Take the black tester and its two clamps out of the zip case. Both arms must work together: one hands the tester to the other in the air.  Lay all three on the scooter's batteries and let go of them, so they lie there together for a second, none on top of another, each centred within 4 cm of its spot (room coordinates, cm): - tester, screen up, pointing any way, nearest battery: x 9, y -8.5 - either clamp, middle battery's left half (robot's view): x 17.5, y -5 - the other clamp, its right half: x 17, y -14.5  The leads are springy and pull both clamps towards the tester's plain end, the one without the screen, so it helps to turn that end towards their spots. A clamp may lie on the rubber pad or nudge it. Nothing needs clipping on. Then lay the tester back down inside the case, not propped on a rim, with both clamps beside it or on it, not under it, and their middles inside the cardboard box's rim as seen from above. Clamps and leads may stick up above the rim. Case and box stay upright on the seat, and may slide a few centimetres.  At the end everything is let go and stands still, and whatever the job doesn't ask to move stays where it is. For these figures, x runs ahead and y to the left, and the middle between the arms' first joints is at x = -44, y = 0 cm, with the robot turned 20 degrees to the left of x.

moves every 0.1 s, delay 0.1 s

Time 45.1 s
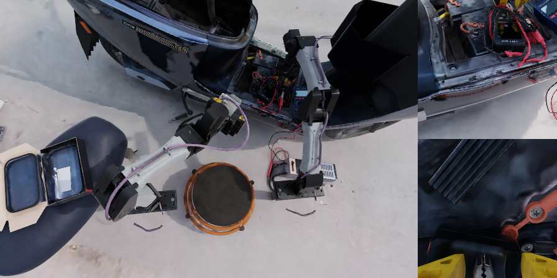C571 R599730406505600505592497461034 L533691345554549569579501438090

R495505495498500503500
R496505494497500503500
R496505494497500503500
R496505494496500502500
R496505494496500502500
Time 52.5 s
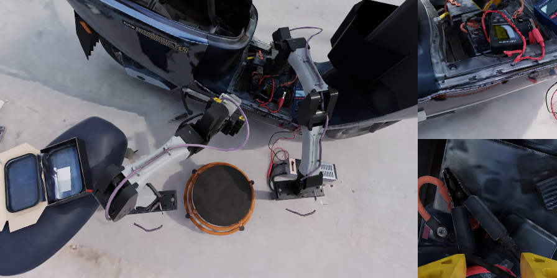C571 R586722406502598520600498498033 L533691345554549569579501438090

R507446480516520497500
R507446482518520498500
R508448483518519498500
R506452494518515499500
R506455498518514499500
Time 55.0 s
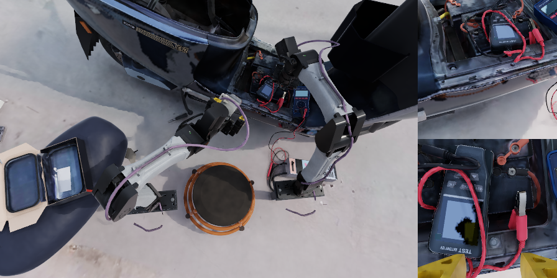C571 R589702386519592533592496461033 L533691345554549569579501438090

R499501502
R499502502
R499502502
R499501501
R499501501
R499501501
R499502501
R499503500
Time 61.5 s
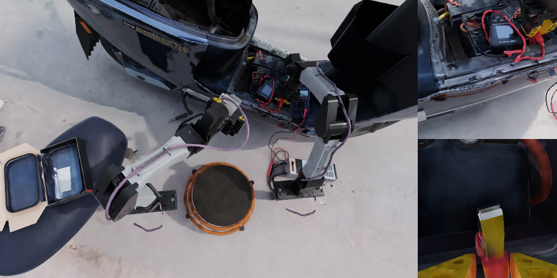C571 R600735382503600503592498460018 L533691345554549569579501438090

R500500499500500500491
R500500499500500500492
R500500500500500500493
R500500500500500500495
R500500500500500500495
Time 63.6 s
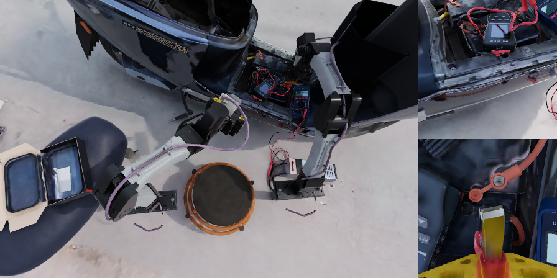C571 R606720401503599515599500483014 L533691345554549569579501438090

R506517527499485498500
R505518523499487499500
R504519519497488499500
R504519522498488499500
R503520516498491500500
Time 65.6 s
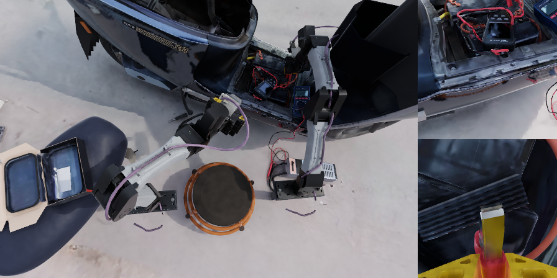C571 R610728416502598519600497506014 L533691345554549569579501438090

R500511501
R500508501
R500507500
R500507500
R500505499
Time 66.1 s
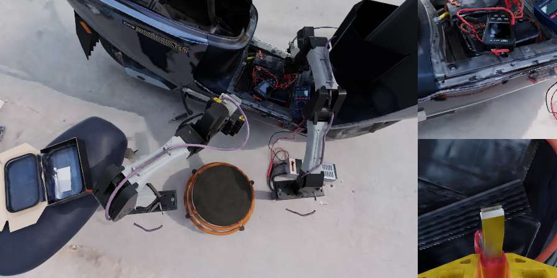C571 R610729417502598519600497506014 L533691345554549569579501438090

R500505499
R500505499
R500505499
R500505499
R500505499
R500505499
R500504499499500500514
R500504499499500500513
R500503499499500500508
R500494499
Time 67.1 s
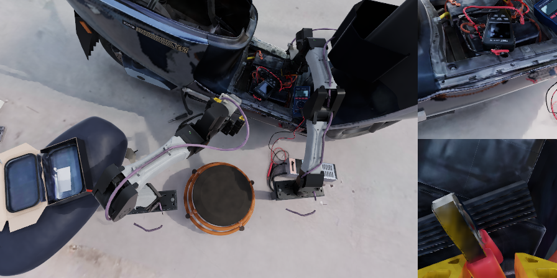C571 R610734416501599516600498506026 L533691345554549569579501438090

R500488500
R500487500
R500488500
R500488500
R500488500
R500487501
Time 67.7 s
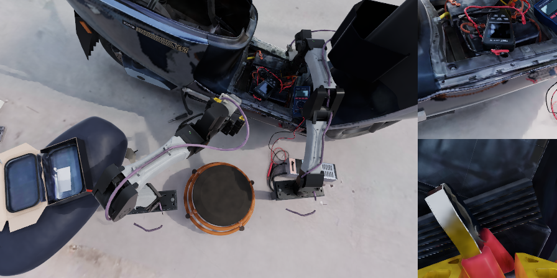C571 R610734416501599516600498506026 L533691345554549569579501438090

R500488502
R500492501
R500496501
hold
hold
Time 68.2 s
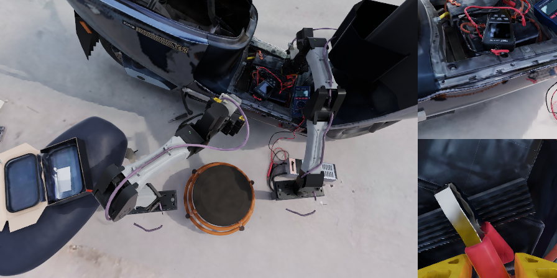C571 R610731416501598518600498506026 L533691345554549569579501438090

hold
hold
R500485501503500500500
R500470501507500500500
R499456501509500501500
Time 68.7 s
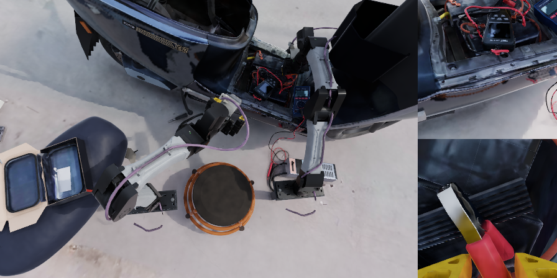C571 R610729416501598519600498506026 L533691345554549569579501438090

R499447500511501501500
R493454494507505500508
R487465488503509500508
R478478480501515500500
R469485472501520500500
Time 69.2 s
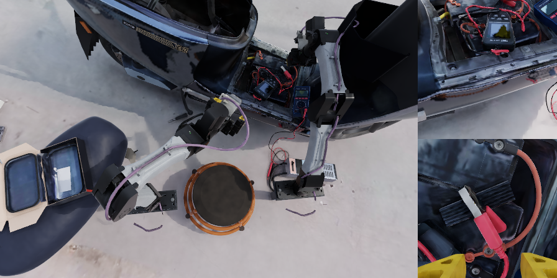C571 R608710415502595530600498499034 L533691345554549569579501438090

R467488471504522499500
R472488480508522499500
R482491490510521498500
R492497498508516499500
R496501500507514498500
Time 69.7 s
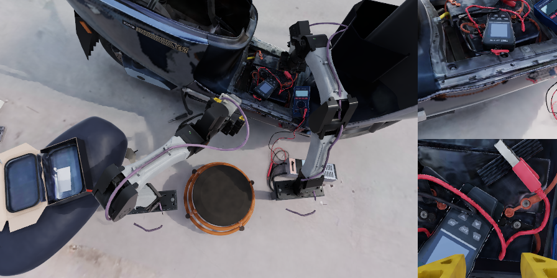C571 R595704403509594532598497480034 L533691345554549569579501438090

R496502499506513498500
R494501497506511498500
R491498497506509498500
R492498498506508499500
R494499498505508499500
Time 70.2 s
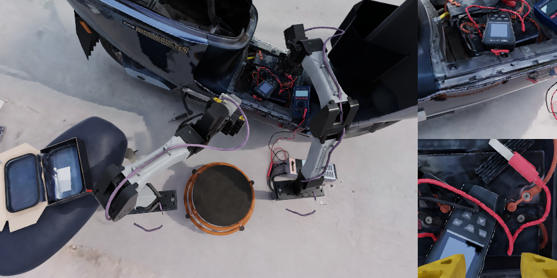C571 R593703401514592536595498469034 L533691345554549569579501438090

R496500497505508498500
R495501497504508498500
R496502499504506498500
R498502501503504498500
R501504501502503498500
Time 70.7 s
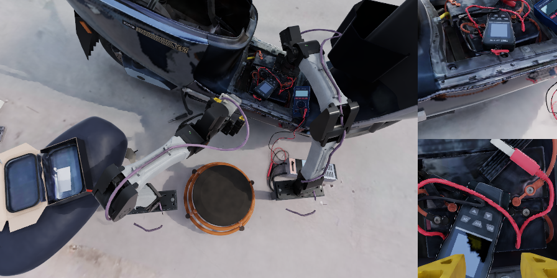C571 R591702400516591538593499464034 L533691345554549569579501438090

R502504502502503498500
R501504502502502498500
R501504502
R500502501
hold
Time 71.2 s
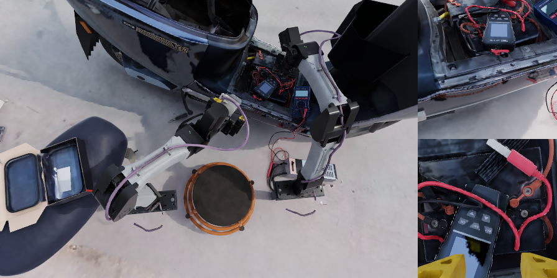C571 R592703400518591538592498462034 L533691345554549569579501438090

hold
hold
hold
hold
hold
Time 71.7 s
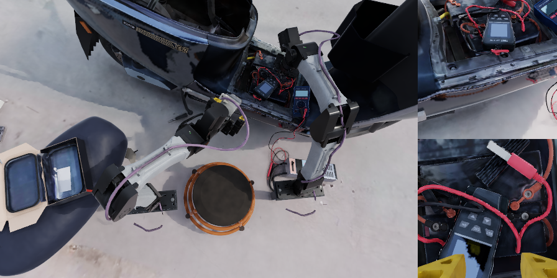C571 R592703400519590540592498461034 L533691345554549569579501438090

R507494489500496500540
R514486479502492500540
R519479471503489499532
R520471472506487500512
R520472475506486501506
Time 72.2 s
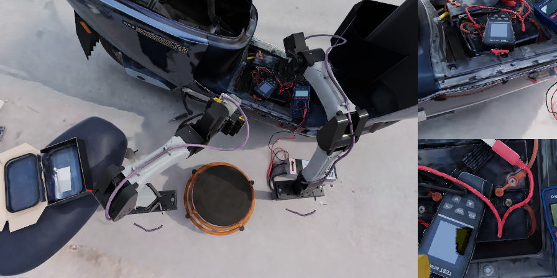C571 R597697390518589543594497467084 L533691345554549569579501438090

R518478476504485500500
R517483475502484500500 L509506507
R517485474501484500500 L518512515499501501500
R517485473500484500500 L526516522
R517484472500485501500 L530513525499501501500
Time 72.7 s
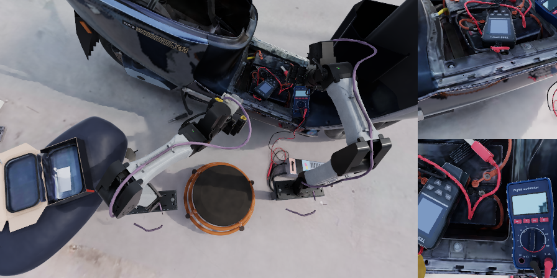C571 R606687379512585551598498480084 L537696348552553567578501438090

R516485470498485501500 L530506525
R515488468496486501500 L530503525501502498500
R515490466495486501500 L531505524501502498500
R515491465495485501500 L531509524500502499500
R515491464495485501500 L530510524
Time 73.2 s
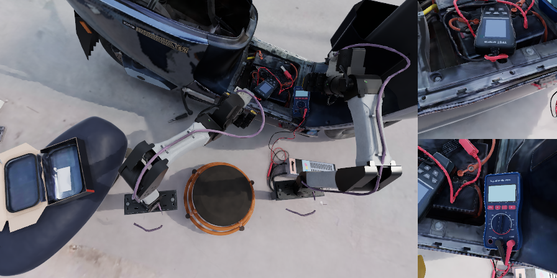C571 R616678367508584554599497489084 L548702358552555566578501437090

R506496475495487502500 L531512525500502500500
R497502487495489502500 L532513526500503500500
R492505497496491503500 L530511524
R493504501497494503500 L529514523499503501500
R494503502498495503500 L527514523499502501500
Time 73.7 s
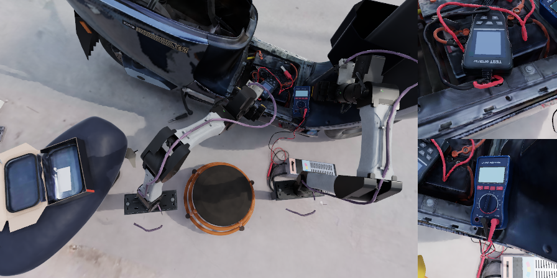C571 R619676360505585552600496497084 L559708368553556564577501436090

R495503503498496503500 L526514522498502502500
R496503503498497502500 L516514513498502502500
R498502503 L512515510497502503500
R500500502 L510514508498502503500
R500498501 L512513511498502503500
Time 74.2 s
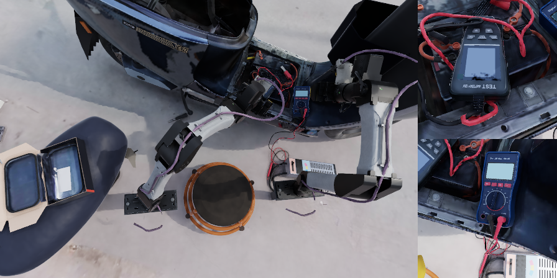C571 R618678360501587550600499501084 L567711374554556563576500435090

R501498501 L510514509498502503500
L507514507498501503500
L506513506498501503500
L506512506498501503500
L506511506498501502500
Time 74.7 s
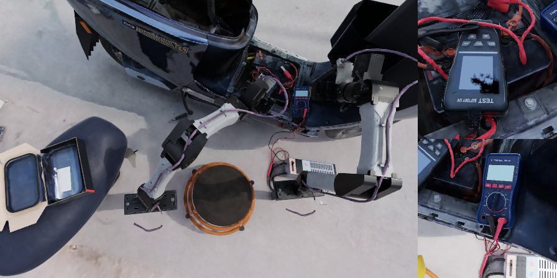C571 R618677360501586551600499501084 L571713377553557562576500435090

L506511505498501502500
L504511504498501503500
L502510503498501502500
L501509501498501502500
L500509500
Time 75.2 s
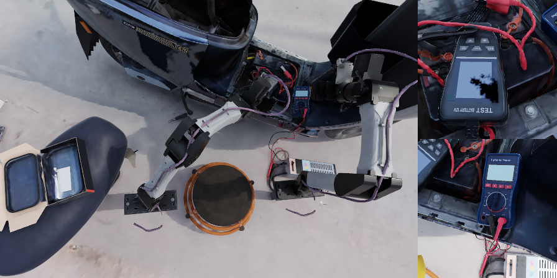C571 R618677360501586551600499501084 L573714379553557562576500435090

L500509500
L500508501
L500508501
L499505501
hold
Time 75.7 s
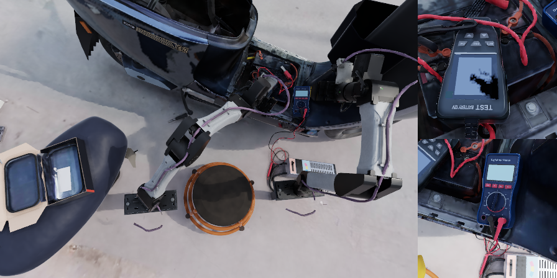C571 R618677360501586551600499501084 L572717379553559561575500434090

hold
hold
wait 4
L503509507499501501500
L505520514497502501500
L506531520495503502500
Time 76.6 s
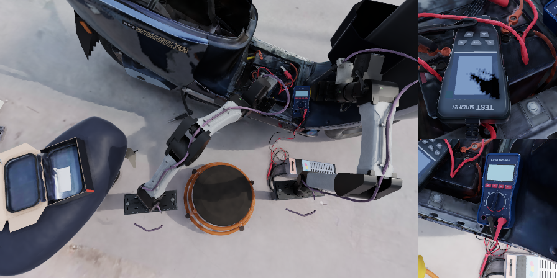C571 R618677360501586551600499501084 L574717381554559560575500433090

L503538519494504504500
L501530512494503504500
L502523507495503503500
L505516504496503502500
L505512503498502501500
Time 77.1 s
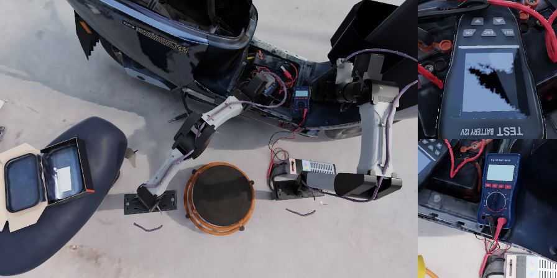C571 R618677360501586551600499501084 L575728388553564556573499432090

L503515503497501502500
L500517502497501502500
L501516503497501502500
L499513501
L500511501
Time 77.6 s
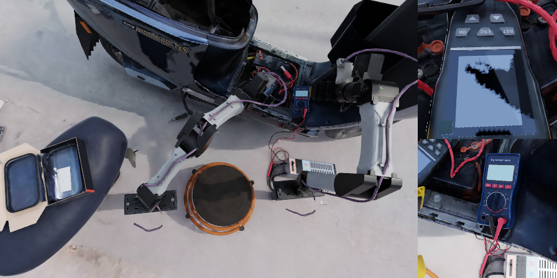C571 R618677360501586551600499501084 L576732389553565554572498431090

L500511501
L501513502498500502500
L501515502498500502500
L500514501498500502500
L498512499498500502500
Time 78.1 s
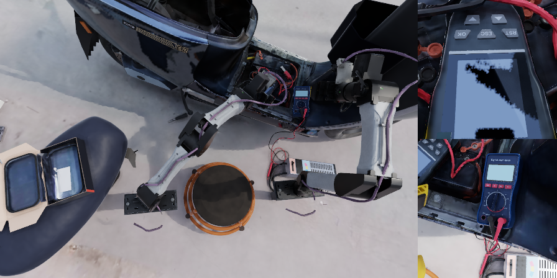C571 R618677360501586551600499501084 L577733390553565554572498430090

L498510498498500502500
L498509499
L498509499
L498509499
L498508498
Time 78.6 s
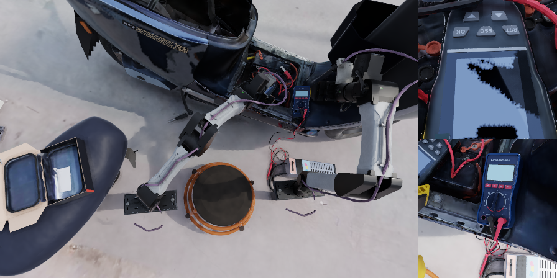C571 R618677360501586551600499501084 L577734390553566553572499430090

L498506498
L498505499
L498504499
L499504499
L499504499
L499504499
L499503499
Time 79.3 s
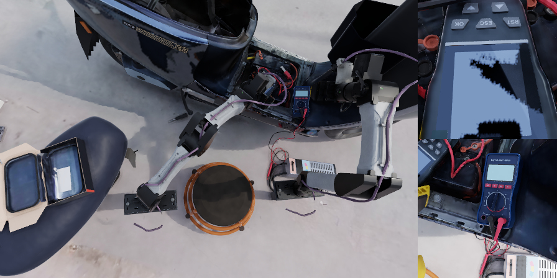C571 R618677360501586551600499501084 L577735390552567553572499430090

L499502499
L499502499
L499502499
hold
hold
hold
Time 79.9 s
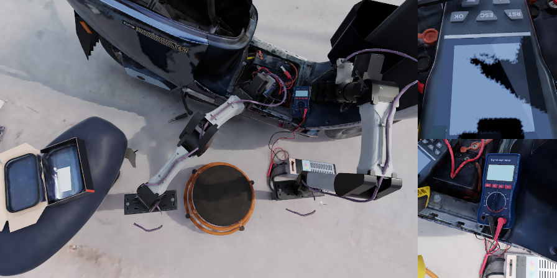C571 R618677360501586551600499501084 L576736390552568552572499431090

L501498500
L501498500
L501497501
L501498500
L501498500
L501498500500500499467
L501498500500500500467
L501498500500500500482
L501498500500500499482
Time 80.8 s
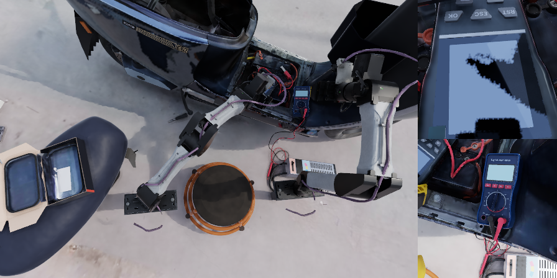C571 R618677360501586551600499501084 L576736390552568552572499430076

L501498500500500500482
L501498500
L501498500
L501498500
L501498500
L501498500
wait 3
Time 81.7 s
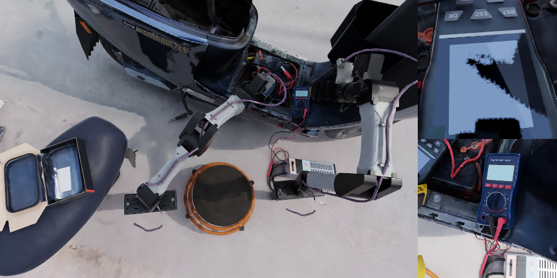C571 R618677360501586551600499501084 L576736390552568552572499430076

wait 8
L500485500503499496490
L500471499506499493490
L499455497509499491490
L498439495510499490490
L497422495511499490490
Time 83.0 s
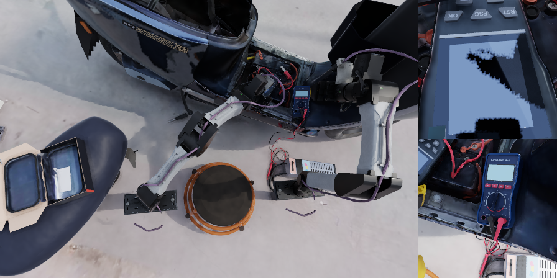C571 R618677360501586551600499501084 L575735389553566553572498431076

L501425500512499490490
L503410501515499489490
L504420502514500489490
L500410496514500489490
L500421497513500491490
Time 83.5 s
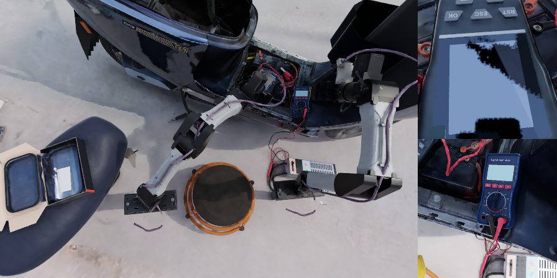C571 R618677360501586551600499501084 L574724387555562556572498431076

L498410493514500490490
L500419495513500491490
L494409487513500491490
L496419489512500491490
L497429492512500492490
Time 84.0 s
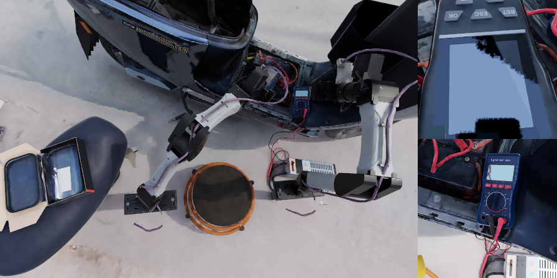C571 R618677360501586551600499501084 L572711384556560557572499431076

L494418488513499491490
L494428490512499492490
L484417481511497492490
L488421486512497491490
L491429491511498491490
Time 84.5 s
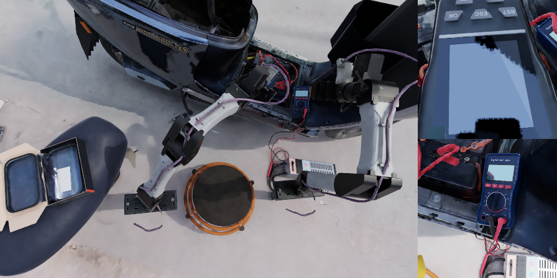C571 R618677360501586551600499501084 L568702379555560558573499431076

L486423486511496491490
L476429479509493493490
L478432481509493493490
L475429479509491492490
L473431479509490492490
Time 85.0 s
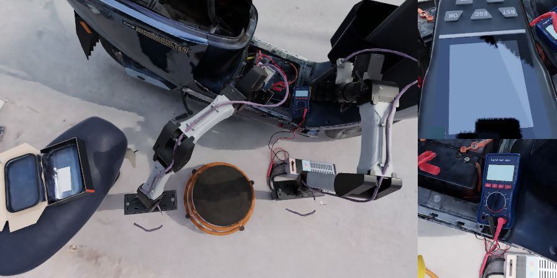C571 R618677360501586551600499501084 L562693372552560561577499436076

L475442483508491493490
L471448481507489494490
L467453480506487495490
L460456474504485497490
L465455478505487496490
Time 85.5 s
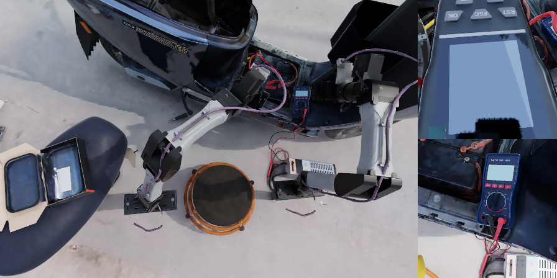C571 R618677360501586551600499501084 L553688364543564564583500444076

L464452479506487496490
L462454478505486496490
L457457475504484497490
L463461479505486497490
L461464479505486498490
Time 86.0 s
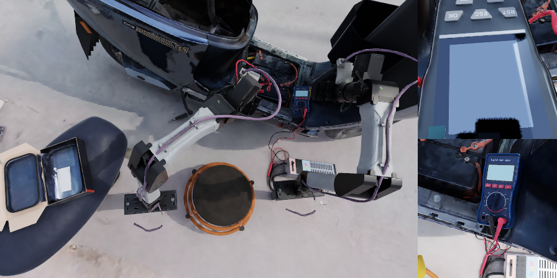C571 R618677360501586551600499501084 L541682355533567566589500455076

L458467479504486498490
L452468477503485499490
L459469481504487499490
L457469483505487499490
L455472483505488499490
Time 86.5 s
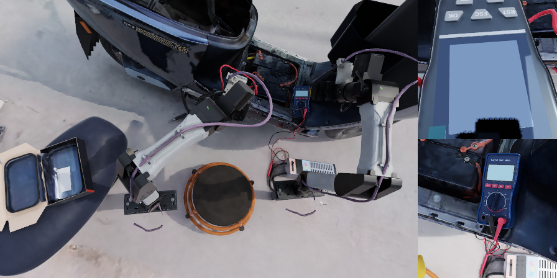C571 R618677360501586551600499501084 L530678347523571566594500467076

L449474481504487500490
L456475485505489500490
L455475486505489500490
L451478488505489500490
L444480487504488501490
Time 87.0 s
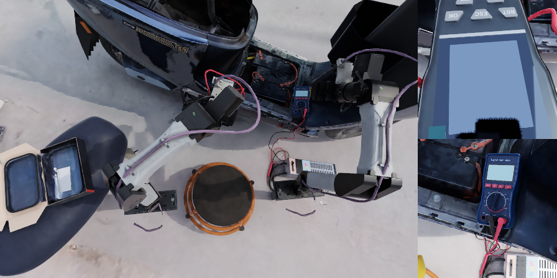C571 R618677360501586551600499501084 L517675340516574565597501475076

L452480490505490501490
L452480491506491501490
L451483492506492501490
L445485491505492502490
L455485492505494501490
